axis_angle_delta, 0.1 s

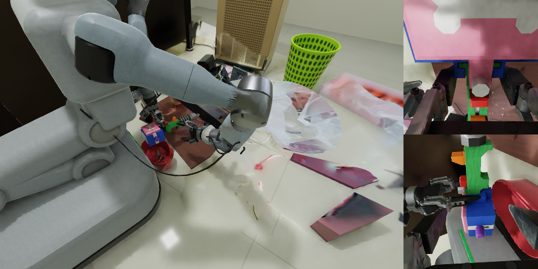R 246 -61 181, -32 89 -33, -4 -36 -93, 79. L 205 40 145, 4 -36 -93, 12 93 -35, 48. Camera -97 -660 893, 43 53 -74, 77 -63 0

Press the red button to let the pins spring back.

right position: 0.3 -2.4 0.8; rotation: -0.96 0.08 -0.25 0.3; gripper: 8.0
left position: 1.4 0.9 0.3; rotation: 0.36 -0.34 -0.87 2.7; gripper: 0.5
